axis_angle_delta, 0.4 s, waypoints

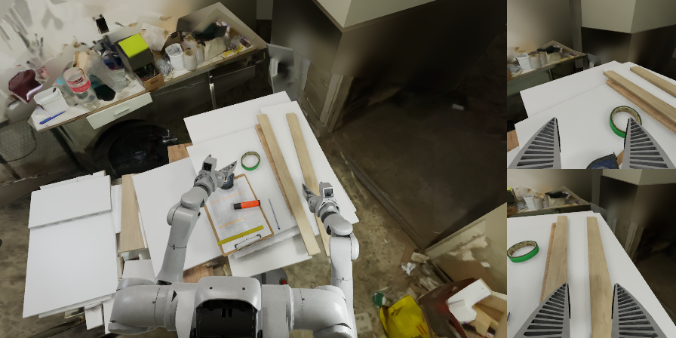R 518 -295 109, 81 10 -57, 13 -99 0, 68. L 617 85 137, 85 -22 -48, -26 -97 0, 105. Camera -87 -45 1257, 51 0 -86, 2 -100 1

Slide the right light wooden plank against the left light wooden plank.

right position: 8.1 -0.9 -3.5; rotation: -0.16 0.87 0.46 6.7; gripper: 6.8
left position: -4.2 3.4 0.3; rotation: -0.29 -0.96 0.03 2.6; gripper: 12.0
